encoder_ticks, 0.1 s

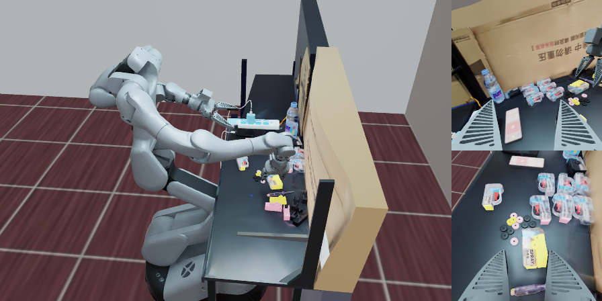R joints -19 -29 -72 -62 10 -14 76, 565 -27 54, -10 48 -87, 98 20 0, 81. L joints 154 -18 -3 -166 27 20 -27, 365 250 198, 93 -2 -37, -12 -96 -26, 119. Camera 511 -1551 1239, -9 82 -56, 99 10 0
1831,1718,1229,1338,2165,1893,2908,81,3799,1848,2015,155,2350,2271,1742,119

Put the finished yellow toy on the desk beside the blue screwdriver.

1871,1752,1186,1403,2186,1932,2905,83,3799,1848,2015,155,2350,2271,1742,119
